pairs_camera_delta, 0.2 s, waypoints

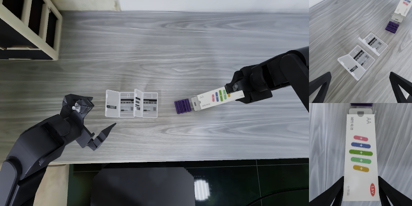R 271 -40 567, -22 21 95, -25 -95 16, 54. L -154 28 489, 49 -35 79, 68 72 -10, 100. Base. Camera 636, 3 -17 -98

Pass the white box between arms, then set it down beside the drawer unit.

R: position x=+7 y=-1 z=-3 rotation rx=-0.3 ry=-0.5 rz=+0.7 grip=-4 | L: position x=+0 y=+0 z=+0 rotation rx=-0.2 ry=-0.5 rz=+0.1 grip=-1 | base forward=+0 left=+0 turn_left=+0.0
